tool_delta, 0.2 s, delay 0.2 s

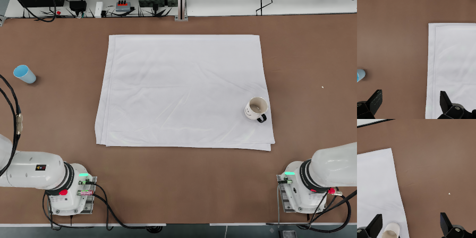R 576 570 691, 3 100 6, 98 -2 -19, 89. L -502 589 716, 0 100 6, 100 0 -1, 89. Camera 1035, -1 93 36, 100 1 0

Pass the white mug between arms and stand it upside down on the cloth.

R408446595497497546460
